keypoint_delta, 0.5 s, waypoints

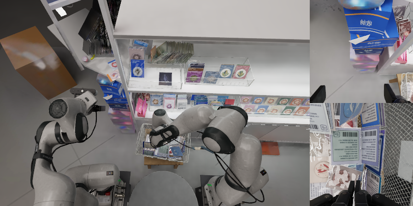R 3 1232 356, -5 96 -26, -12 -26 -96, 6. L -343 844 451, 2 88 48, 100 1 -6, 89. Camera 1379, -1 87 49, 100 1 0

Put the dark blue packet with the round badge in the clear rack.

R503454491509502524509510533 L500500500505500500496500500
